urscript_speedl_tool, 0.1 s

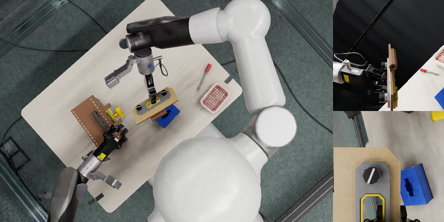R -54 1211 125, 11 76 -64, -30 63 71, 23. L -163 1199 5, 64 13 75, 43 75 -50, 23. Camera 1421, 0 100 6, 100 0 0

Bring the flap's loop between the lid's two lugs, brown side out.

speedl(in_tool([0.000, 0.000, 0.000, 0.00, 0.00, 0.00]), a=5) # right
rq_move(255) # right
speedl(in_tool([0.094, 0.001, 0.094, 0.00, 0.02, 0.03]), a=5) # left
rq_move(170) # left
